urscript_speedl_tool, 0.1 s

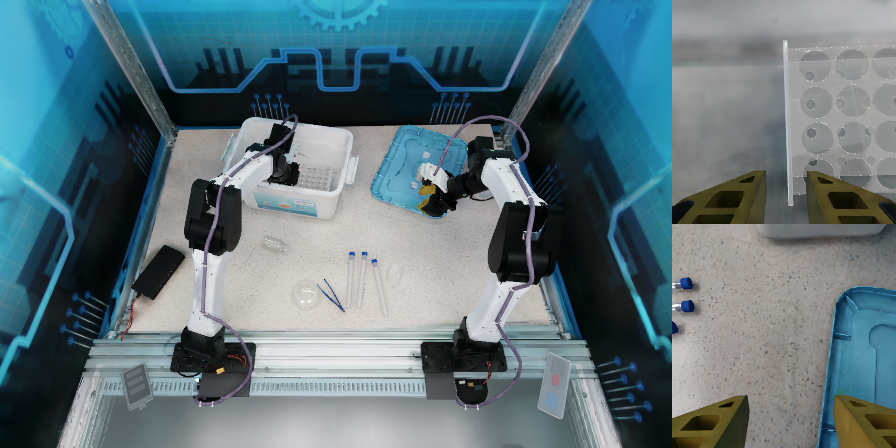R 228 827 547, -68 72 15, 20 -1 98, 40. L -153 911 687, 7 90 43, 98 2 -19, 18. Camera 959, 0 87 50, 100 0 0

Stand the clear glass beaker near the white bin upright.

speedl(in_tool([0.000, 0.000, 0.000, 0.00, 0.00, 0.00]), a=5) # right
rq_move(144) # right
speedl(in_tool([0.044, 0.005, -0.177, 0.07, 0.03, 0.70]), a=5) # left
rq_move(195) # left
